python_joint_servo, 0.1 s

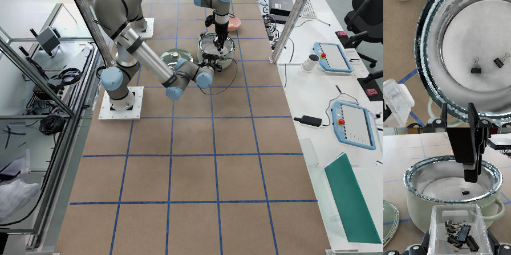R joints 68 -75 121 -120 -28 -109, 549 -188 148, 20 87 -46, 97 -22 0, 64. L joints -116 -124 -70 -70 89 -169, 608 -82 175, 7 -6 -100, 62 79 0, 28. Camera 429 -1113 1015, 0 48 -88, 100 0 0
right.servo_j([1.195, -1.311, 2.114, -2.093, -0.485, -1.896])
right.gripper.move(0.064)
left.servo_j([-2.033, -2.164, -1.214, -1.229, 1.561, -2.950])
left.gripper.move(0.028)

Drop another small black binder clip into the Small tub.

right.gripper.move(0.024)
left.servo_j([-1.960, -2.100, -1.333, -1.123, 1.545, -2.897])
